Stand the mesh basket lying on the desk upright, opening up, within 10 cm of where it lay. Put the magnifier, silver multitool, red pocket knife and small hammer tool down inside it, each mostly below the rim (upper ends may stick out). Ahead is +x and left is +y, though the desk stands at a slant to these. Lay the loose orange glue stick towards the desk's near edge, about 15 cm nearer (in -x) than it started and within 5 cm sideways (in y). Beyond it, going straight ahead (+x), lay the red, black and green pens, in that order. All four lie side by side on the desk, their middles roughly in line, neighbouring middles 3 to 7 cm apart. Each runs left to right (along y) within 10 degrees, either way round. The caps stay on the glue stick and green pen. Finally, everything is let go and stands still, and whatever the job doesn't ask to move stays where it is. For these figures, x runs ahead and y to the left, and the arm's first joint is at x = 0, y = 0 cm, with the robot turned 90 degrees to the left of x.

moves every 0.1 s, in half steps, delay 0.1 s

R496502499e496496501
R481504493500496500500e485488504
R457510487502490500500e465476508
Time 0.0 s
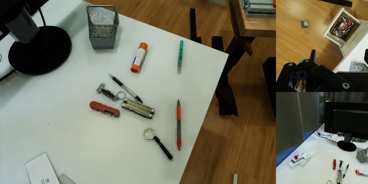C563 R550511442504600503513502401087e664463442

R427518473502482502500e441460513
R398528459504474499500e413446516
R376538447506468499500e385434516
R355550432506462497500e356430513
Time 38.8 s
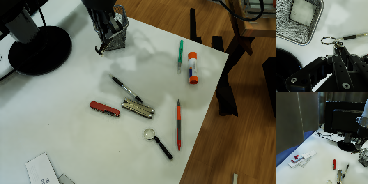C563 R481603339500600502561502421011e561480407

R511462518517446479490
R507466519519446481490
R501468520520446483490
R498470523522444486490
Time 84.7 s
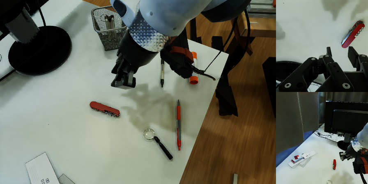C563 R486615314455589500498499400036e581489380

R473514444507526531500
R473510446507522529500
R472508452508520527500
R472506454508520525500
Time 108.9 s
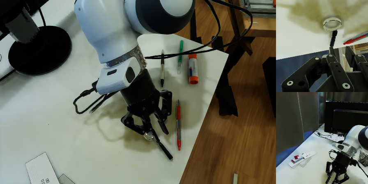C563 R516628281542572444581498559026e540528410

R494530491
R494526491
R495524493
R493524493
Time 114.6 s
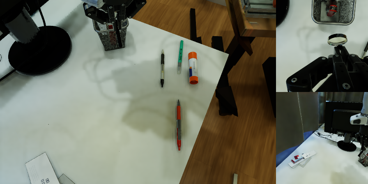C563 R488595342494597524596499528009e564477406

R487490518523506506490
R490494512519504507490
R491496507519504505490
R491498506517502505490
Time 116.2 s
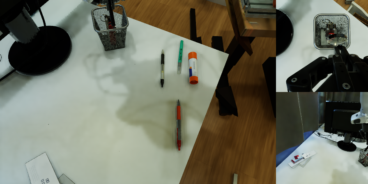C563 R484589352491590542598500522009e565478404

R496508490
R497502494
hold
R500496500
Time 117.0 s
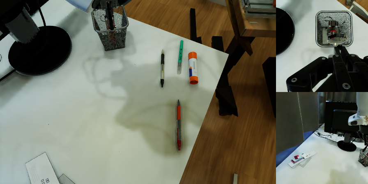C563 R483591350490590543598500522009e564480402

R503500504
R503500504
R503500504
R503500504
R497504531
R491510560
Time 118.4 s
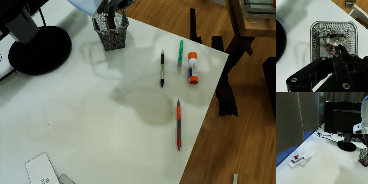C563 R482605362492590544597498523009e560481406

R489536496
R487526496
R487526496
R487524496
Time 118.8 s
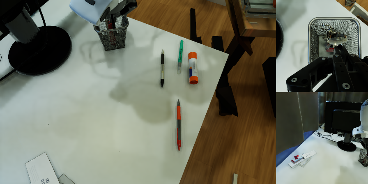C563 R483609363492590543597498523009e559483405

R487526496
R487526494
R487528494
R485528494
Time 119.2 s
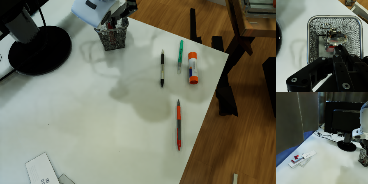C563 R483612363492590543597498523009e558484405

R485524494
R485518494
R483512493
R483508493
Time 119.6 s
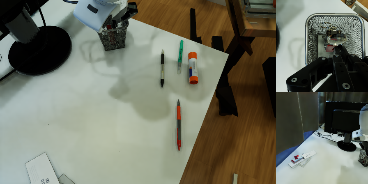C563 R483614363492590543597497523009e557485404

R483506493
R483506493
R487506494
R491506493
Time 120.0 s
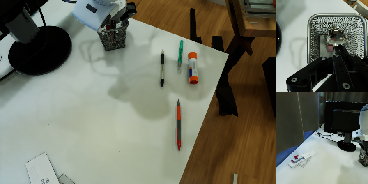C563 R482614363491590543597499523009e557486404

R495504495
R497502496
hold
hold
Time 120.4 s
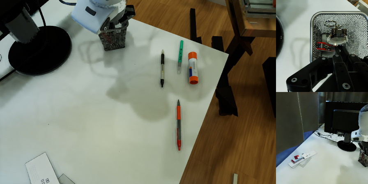C563 R481615362490590543597500523009e557487403

hold
hold
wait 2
R502500502500500500514
R502500502500500500508
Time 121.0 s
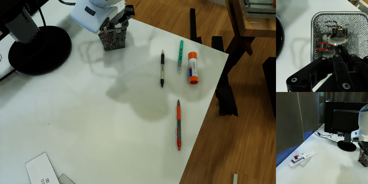C563 R481615362490590543597500523009e557487403

R502500502500500500508
hold
hold
hold
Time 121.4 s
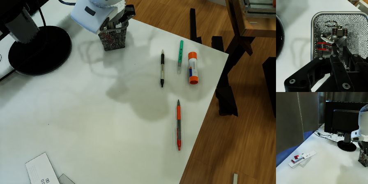C563 R481615362490590543597500523017e557487403

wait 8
R505468491
R505438483
R535434478500508498507
R567438475500514498507
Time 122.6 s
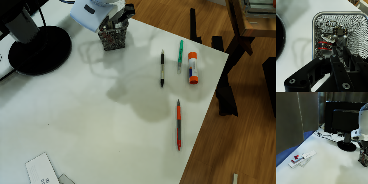C563 R481613361489590542597501523018e558485403

R578456480501516496505
R593480487501518496500
R600498494501520496500
R599506500501520496500
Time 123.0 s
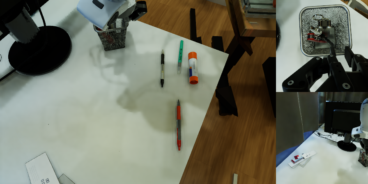C563 R491608356493590542599501514024e562481403

R601508500499520496500
R603508496497520496500
R598506492498518498500
R598506492498518498500
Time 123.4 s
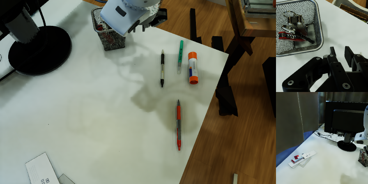C563 R504611356497590543600500506024e565479402

R600508490496520499500
R596506491496520499500
R594506491496518501500
R586504492496518501500
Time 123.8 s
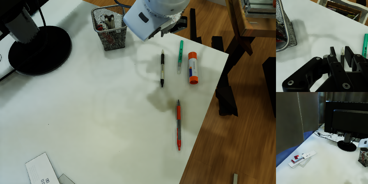C563 R519615354502591542600500495024e568477401

R578502492496516501500
R566498494498514498500
R550494496498510498500
R540494496498508498500
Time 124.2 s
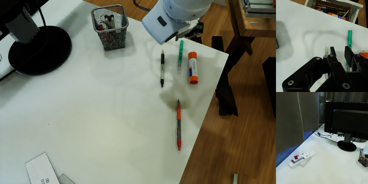C563 R528618353505591542599500488024e570475401

R536492494498506498500
R533492493498506498500
R531492493498506498500
R531492493498506498500
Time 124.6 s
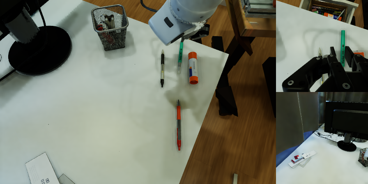C563 R532618353506591542599500486024e570475401

R529492493
R529492493496504501500
R525490494
R519488495
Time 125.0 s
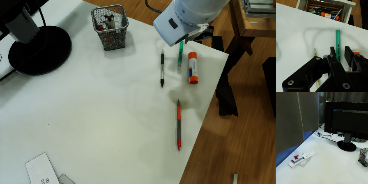C563 R534619353506591541599500484024e571474400

R514486496
R511486494
R509486494
R509486494
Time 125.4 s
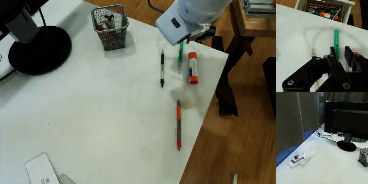C563 R535619353506591541599501483024e572474401

R510488496
R506490499
R504496499
hold
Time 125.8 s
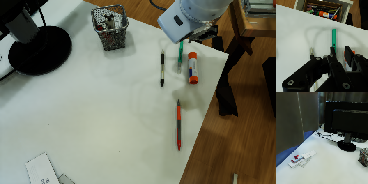C563 R536617352507592540598501483024e572473401

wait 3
R498530500
R500552500
R498560500
R494568499
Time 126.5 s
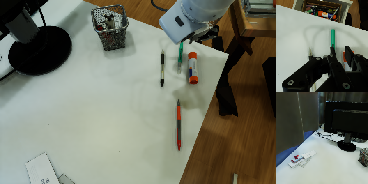C563 R538621352508592539598499483024e572474401

R490566500
R485560496
R483552495
R480544491
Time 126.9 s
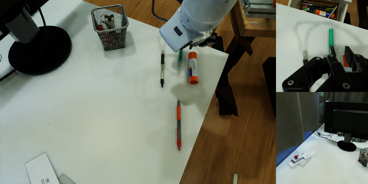C563 R539628353509592539598498482024e569477399

R478538491
R476530490
R476530492
R478530491
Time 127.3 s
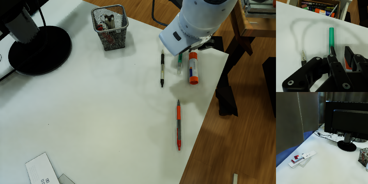C563 R539631353509592539598498482024e568479397

R478530491
R480528491
R480528491
R480526491
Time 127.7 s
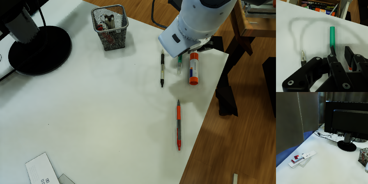C563 R539632353509592539598498482024e568480397

R478524491
R478520491
R479518493
R479518493
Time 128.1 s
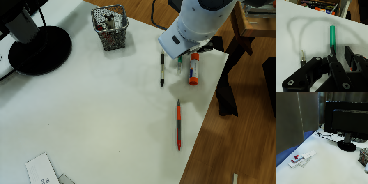C563 R539633353509592539598498482024e567481396

R481518493
R483516493
R489512494
R493506497
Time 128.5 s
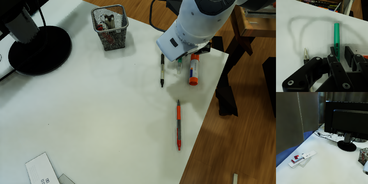C563 R537635352507592540599500483024e567483395

hold
hold
R502496502
R502496502
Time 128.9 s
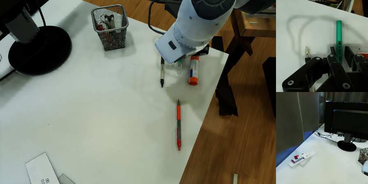C563 R536636352507592540599500483024e566484395

R503496504
R503496504
R503496504
R503496504
R503496504
R503496504
R503496504502502500476
R503496504502502500476
R503496504502500498479
R503496504502500498488
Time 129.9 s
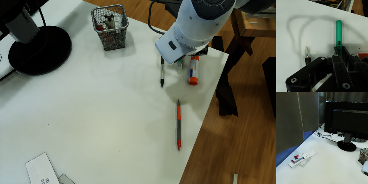C563 R536636352507591540598500482011e566484395

R502496502500500498489
R502496502500500498489
hold
hold
hold
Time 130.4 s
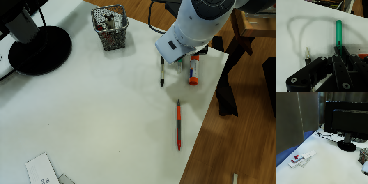C563 R536635352507591540598500482011e566484395

hold
R500466498
R495432497
R470424487500496498490
R446428480498492500490
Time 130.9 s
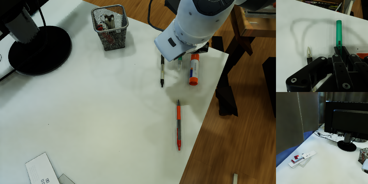C563 R536631352507591541598500482011e567482396

R433446474498492498490
R422472468500492498490
R413494461499492496490
R408508456499490496490
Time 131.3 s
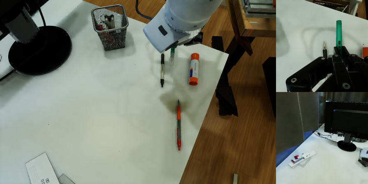C563 R525620349504591541599501487011e568479398

R412538457499490496490
R421558462499492496490
R430568467500492498490
R439568471502492500490
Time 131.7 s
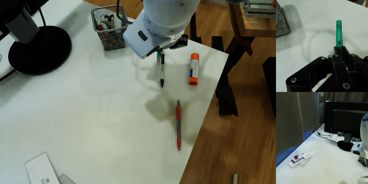C563 R516621345504592540600500490011e565484396

R452552479502494500490
R463548484
R472544488
R476542492
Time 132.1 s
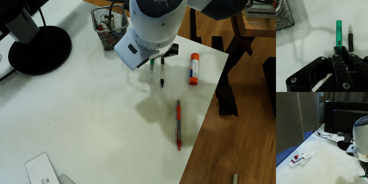C563 R512627343505592540600499492011e562491394

R479542493
R479540493
R479540493
R479540493
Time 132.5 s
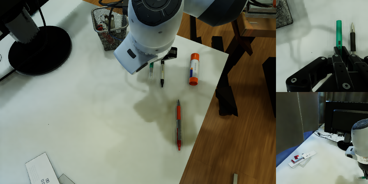C563 R512630343505591540600498492011e561493393

R479538493
R478532491
R478528491499496506490
R478524491499496506490
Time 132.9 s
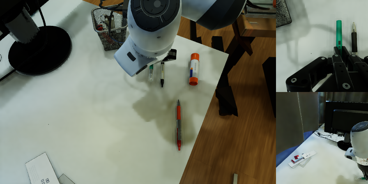C563 R512632343506591541600497492011e560495393

R478524491499496506490
R480524489
R482522491
R489518492
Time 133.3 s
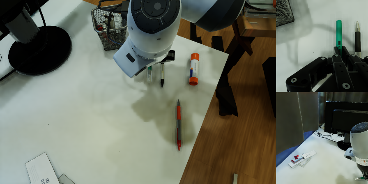C563 R510633342503591541600499493011e560496392

R493510495
R497502496
hold
R500494500
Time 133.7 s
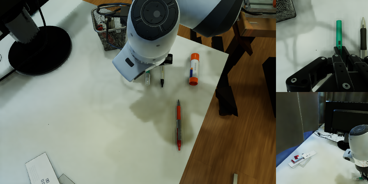C563 R509635342503591541600500494011e560498391

R500496502
R503496504
R503496504
R503496504
R503496504
R503496504
R503496504
R503496504500500498515
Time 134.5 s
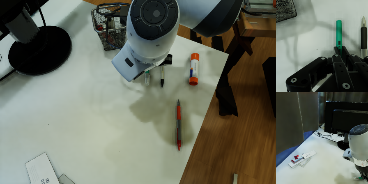C563 R509635341502591540600500493011e560498391

R503498504500500498515
R503496504500500498515
R503496504500500498507
R503498504
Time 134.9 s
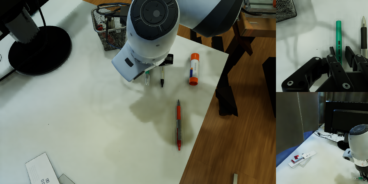C563 R509635341502591540600500493026e560498391

R503498504
R503498504
R505498503
R505498503
R504498501
R504498501
R504466499
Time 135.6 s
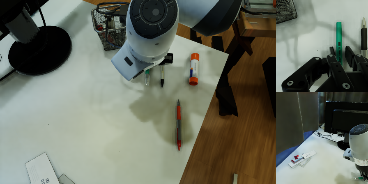C563 R509635342502591541600500493026e560497392

R506436499
R535414492486504500515
R565404488472508500515
R590426490466508501512
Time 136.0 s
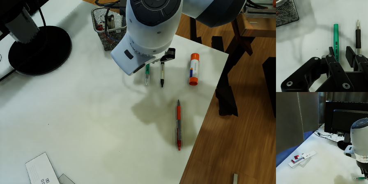C563 R510627340503592538600500493033e561492394

R603452496466510503500
R605476499468510505500
R605488497470512505500
R596492495470512505500
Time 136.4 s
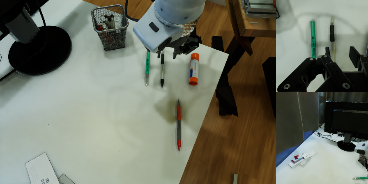C563 R526620338503598521599499490041e568477402

R582488493474510504500
R565486492477510506500
R541486491483508505500
R533488491485508504500
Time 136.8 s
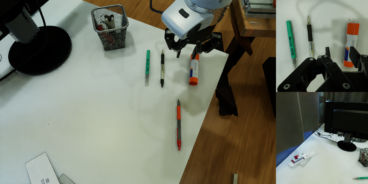C563 R536620338502599512599499487041e572471405

R526490488486508502500
R524490484486508502500
R521492482486506502500
R520492483488506502500
